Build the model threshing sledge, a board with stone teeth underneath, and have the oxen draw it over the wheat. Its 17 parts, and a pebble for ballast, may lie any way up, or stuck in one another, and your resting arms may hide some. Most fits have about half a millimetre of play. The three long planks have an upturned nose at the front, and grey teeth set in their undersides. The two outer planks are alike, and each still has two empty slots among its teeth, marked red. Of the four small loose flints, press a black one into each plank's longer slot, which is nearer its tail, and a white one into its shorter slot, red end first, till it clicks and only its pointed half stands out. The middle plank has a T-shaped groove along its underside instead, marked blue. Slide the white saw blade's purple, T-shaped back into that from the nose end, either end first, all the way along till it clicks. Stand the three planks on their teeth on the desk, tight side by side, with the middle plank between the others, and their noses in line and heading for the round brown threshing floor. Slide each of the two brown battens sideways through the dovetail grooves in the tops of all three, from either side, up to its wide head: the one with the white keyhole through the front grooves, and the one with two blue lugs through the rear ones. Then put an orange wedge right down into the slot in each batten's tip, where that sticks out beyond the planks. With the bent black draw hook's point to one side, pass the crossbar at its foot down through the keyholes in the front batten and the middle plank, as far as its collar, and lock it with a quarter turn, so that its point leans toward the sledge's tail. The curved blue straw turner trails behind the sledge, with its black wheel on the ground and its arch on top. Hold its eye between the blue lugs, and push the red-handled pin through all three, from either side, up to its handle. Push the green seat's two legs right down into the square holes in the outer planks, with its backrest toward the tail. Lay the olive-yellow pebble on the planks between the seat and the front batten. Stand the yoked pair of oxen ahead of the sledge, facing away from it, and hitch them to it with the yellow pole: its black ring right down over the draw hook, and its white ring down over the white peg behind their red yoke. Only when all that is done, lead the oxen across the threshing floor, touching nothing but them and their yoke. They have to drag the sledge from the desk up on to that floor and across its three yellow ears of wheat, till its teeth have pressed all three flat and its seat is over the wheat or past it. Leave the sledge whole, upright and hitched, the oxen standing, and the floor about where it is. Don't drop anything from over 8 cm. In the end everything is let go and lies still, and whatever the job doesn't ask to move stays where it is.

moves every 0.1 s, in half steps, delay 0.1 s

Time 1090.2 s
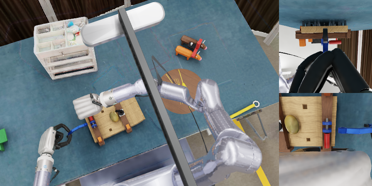C569 R450791342501600501409501458024e555729333 L432796321587526542457498590008e404714254

R497500497e500494504
hold
hold
hold
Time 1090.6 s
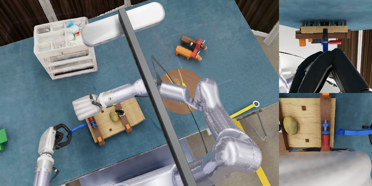C569 R450790341500600500410500457024e555729333 L432796321587526542457498590008e404714254

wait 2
R502514501
R502524501
R500524494
R499516493
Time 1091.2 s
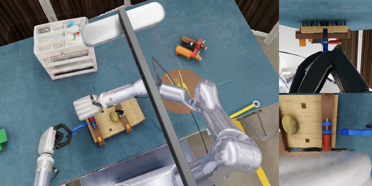C569 R450794342501600501410501457024e554730332 L432796321587526542457498590008e404714254

R500514496
R499514497
R500514496
R500506496e501498503
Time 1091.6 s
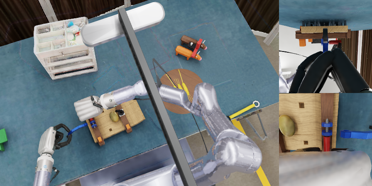C569 R450797341501600501409501457024e553732331 L432796321587526542457498590008e404714254

R500500496e502494505
R500502500499502502491
R500504500499502502491
R499504497498500499488
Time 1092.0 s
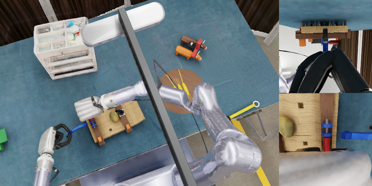C569 R450798342500600501409500458021e553732331 L432796321587526542457498590008e404714254

R499504497498500499491
R500500496500500500490
R498498495499500502492e501490509
R499498497499498502492e500488511
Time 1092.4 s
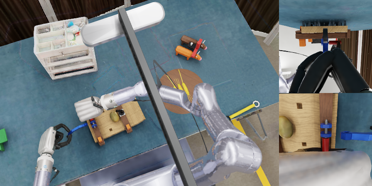C569 R450798341500600501409500458012e553731331 L432796321587526542457498590008e404714254

R499498497498500499492
hold
hold
hold
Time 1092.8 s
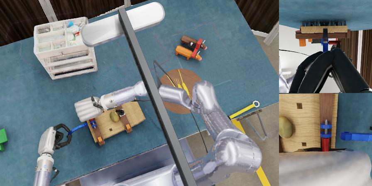C569 R450798341500600500409500458012e553730332 L432796321587526542457498590008e404714254

hold
R497498503
R495498507
R496500511
R494500509
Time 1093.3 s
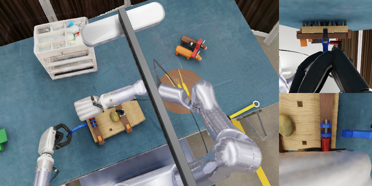C569 R449798343500600501409501458012e552730332 L432796321587526542457498590008e404714254

R495500502
hold
hold
hold
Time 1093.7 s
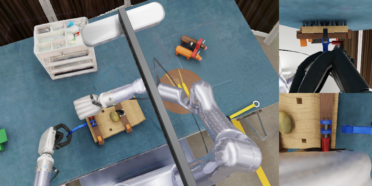C569 R449798343500600500409500458012e550730332 L432796321587526542457498590008e404714254

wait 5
R498500506
R496500509
R495498513 L509502504
R495498513 L518504509
R497500507 L514502508
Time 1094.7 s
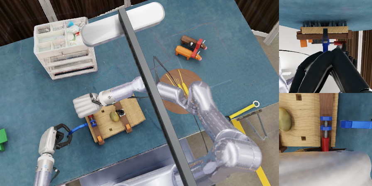C569 R448798346500600500409501458012e549729332 L434796322587526542457498590008e404715255

R498500506 L512502507499500497496
R497500507 L514504508
R497500507 L516504509501502498496
R497500503 L509502506
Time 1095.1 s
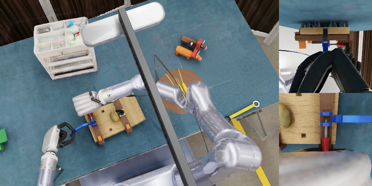C569 R448798347500600500409500458012e547729331 L437797323587525542457499590008e405716256

L507502505
Re501490509 L512502507
Re501488509 L514502508
L512502507499502497496
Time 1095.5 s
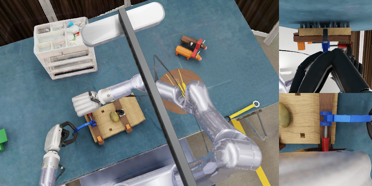C569 R447798347500600500409500458012e546728332 L438798324587525541458498591008e405717257

R501498503 L505500504
R501498503 L501500503
R501500503
R501500503
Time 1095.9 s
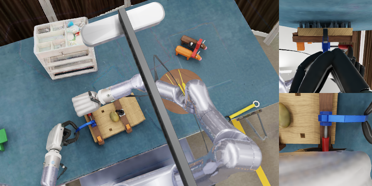C569 R447798347500600500409500458012e546727332 L439798324588525541458499591008e406717257

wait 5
R500500504 L498502499502498501496
R500500506 L498506499504496501496
R499500504 L501508498
L503508499
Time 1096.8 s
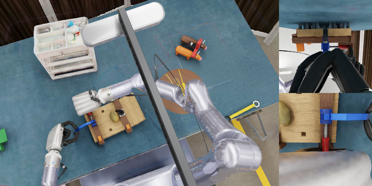C569 R447798348500600500409500458012e546727332 L439799324587525542457498590008e406718257

L501506498
L501506498
L501506498
L501508498
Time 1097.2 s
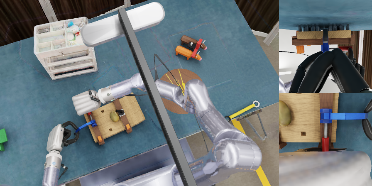C569 R447798348500600500409500458012e546727332 L439800325587525542457497590008e407720256

L501508498
L501510498
L501506496
L501502496
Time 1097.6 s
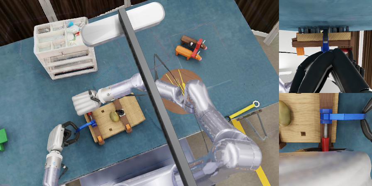C569 R447798348500600500409500458012e546727332 L439801325587525542457497590008e407721256

hold
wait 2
L501506498
L501510498
L503512499
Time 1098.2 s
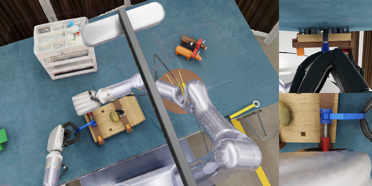C569 R447798348500600500409500458012e546727332 L439802325587525543457497590008e408721256

L503512499
L501508498
hold
hold
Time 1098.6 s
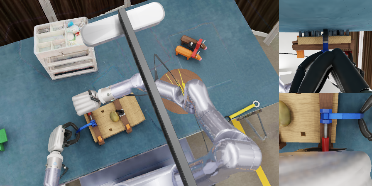C569 R447798348500600500409500458012e546727332 L439803325587524543457497590008e408723256

hold
R503500499
R504500495
R505500493
R504500495
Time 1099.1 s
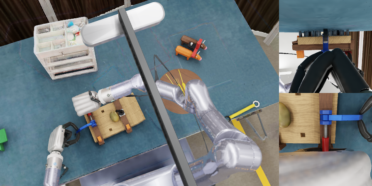C569 R447798347500600500409500458012e547727332 L439803325587524543457497590008e408723256

R503500493
R503500493
R504500491
R506500490
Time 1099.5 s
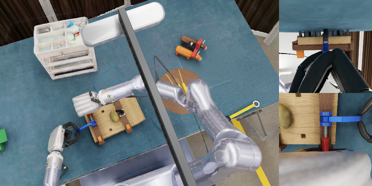C569 R448797346500600501409500459012e548728333 L439803325587524543457497590008e408723256

R503502493
R501502496
hold
hold
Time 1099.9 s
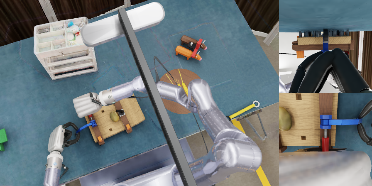C569 R448798345500600500409500458012e549728333 L439803325587524543457497590008e408723256

R501500496
R503500493
R506500491
R506500491
R504502491
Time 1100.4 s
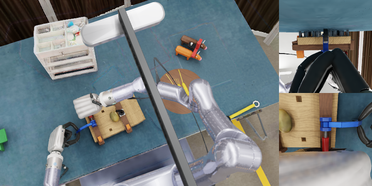C569 R449798344500600500409500458012e551728333 L439803325587524543457497590008e408723256

R504500491
R506500490
R506500490
R502500494
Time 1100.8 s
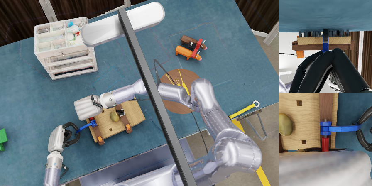C569 R450798342500600500409500458012e552728334 L439803325587524543457497590008e408723256

hold
hold
hold
L500500500500500500514
hold
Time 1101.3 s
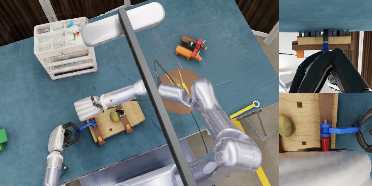C569 R450798342500600500409500458012e552728334 L439804324587525542457498590010e408723256

L500500500500500500509
L498490506
L496490505504500500511
L495492502502500501511
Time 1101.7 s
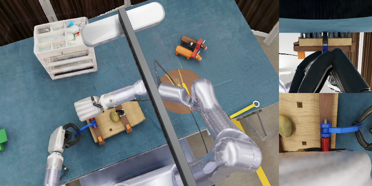C569 R450798342500600500409500458012e552728334 L439804324587524542457498590017e408723256

L495494502502500501507
L497494503
L490492498
L481490494
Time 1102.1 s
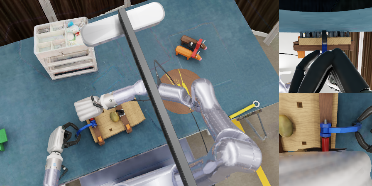C569 R450798342500600500409500458012e552728334 L439804323587524542457498590021e408722255

L471488491
L471488491
L491482473509510510500
L511474457516522519500
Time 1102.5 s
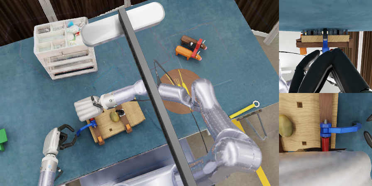C569 R450798342500600500409500458012e552728334 L435802320588526540460495591021e407721254

L528470453516524524500
L533468460517522526500
L547464469517518528500
L553462474514512529500
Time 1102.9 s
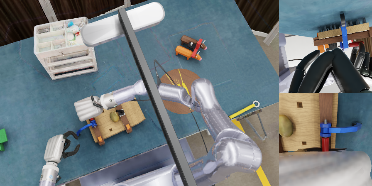C569 R450798342500600500409500458012e552728334 L442797311586541529479478595021e406720250

L564460487512508529500
L566466496511506530500
L542476502507502516500
L540484514504496510500
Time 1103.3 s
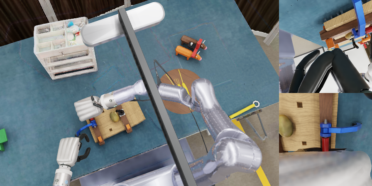C569 R450798342500600500409500458012e552728334 L454791309576558528490468594021e407722249

L542490523504494521500
L551488523505496515500
L532490517503496508500
L516504513
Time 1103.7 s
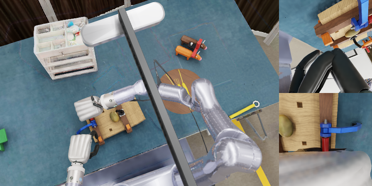C569 R450798342500600500409500458012e552728334 L462791312569566530492466594021e409726250

L509514510503498503500
L507518509
L507514509
L505510509501498503500
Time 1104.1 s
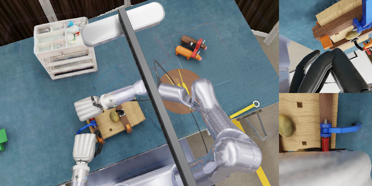C569 R450798342500600500409500458012e552728334 L464794313568567531492465593021e412729250

L502506505
L499504508
L495506513
L492506514
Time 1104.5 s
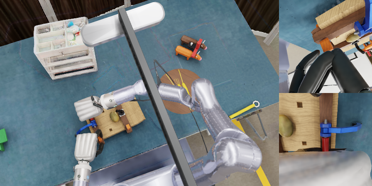C569 R450798342500600500409500458012e552728334 L464796314567567532492465593021e413730250

L494504509
L496502505
L497500503
L495500502
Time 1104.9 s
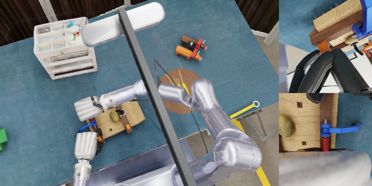C569 R450798342500600500409500458012e553728334 L464797315567567531492465593021e414731251

L495498502
L497498503
L497498503
L497498503
L497498503
L497498503
L497498503
L497498503
L497498503
R502500494 L497498503
R504500491 L497498501
R504500491
R503500493
R503500493
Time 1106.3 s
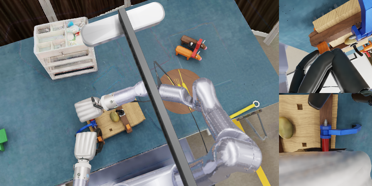C569 R450797341500600501409500458012e554728334 L463797315567567532491465593021e414731251

R504500491
R504502491
R502502490
R501502492
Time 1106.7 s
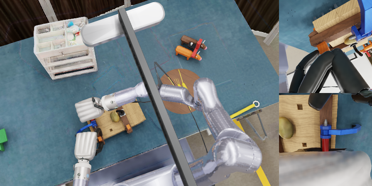C569 R451797341500600501409500459012e554728334 L464797315567567531492465593021e414731251

R501502492
R501502492
R501502492
R501500492
R501500492
R501500492
R500502494
R500502494
R500502494
R499500493
R499500493
R499502497
R497502501
R497500503
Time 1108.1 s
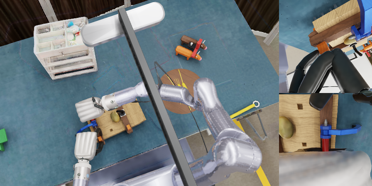C569 R451798341500600500409500458012e554728334 L464797315567567532492465593021e414731251

R497500507
R498500506
R499500504
R499498504
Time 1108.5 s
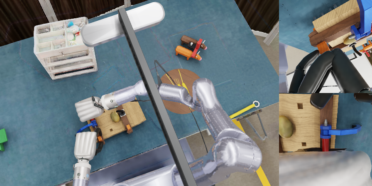C569 R451798341500600500409500458012e553728334 L463796315567567532491464593022e414731251

R499498504
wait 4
R498500506
R496500509
R497500507
R498500506
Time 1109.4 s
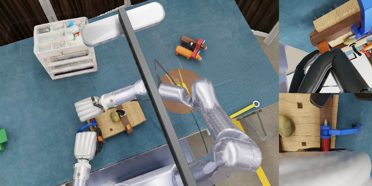C569 R450798342501600500410500457012e552728334 L463796315567567532491464593022e414731251

R498500506
R500498506
R500498506
R500500506
R498500506
R498500506
R500498506
R500498506
R500500506
R500500506
R498500506
R500498500
R503498497
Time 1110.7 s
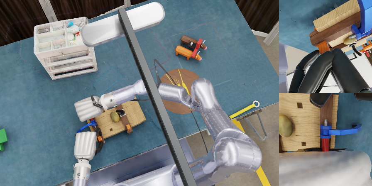C569 R450798341500600500410500457012e553728334 L463796315567567532491464593022e414731251

R504500495
R505500493
R504500495
hold
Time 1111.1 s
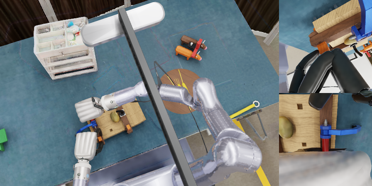C569 R451797341500600501409500458012e554728334 L464797315567568531492465593022e413731251

hold
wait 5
R501502498500500500514 L498486499
R500502500 L495474496
R499500502500500500510 L492464493
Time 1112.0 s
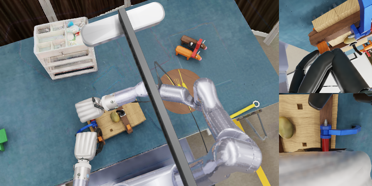C569 R451798340500600500409500458015e554728334 L463794315567567532491464593022e412729251

L493462491
R498500506500502500510 L497456486
R498498506500502500510 L498456484
R499498504500500500506 L499464487
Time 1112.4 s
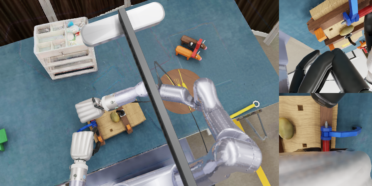C569 R451798340500600500409500458022e554728334 L462785313566567533491464593022e409725250

R498498506 L499484491
R499498508 L500498494
R500488506 L503502497
R500478506 L503502497
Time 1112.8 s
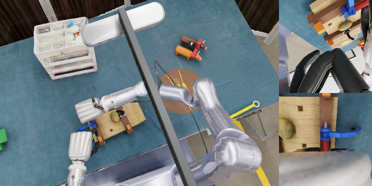C569 R451796339500600499410500457022e554727335 L461782312566567533491464593022e407722250

R499480508 L503502497
R498488510 L503502497
R499490508 L503502497
R500488506 L503504497
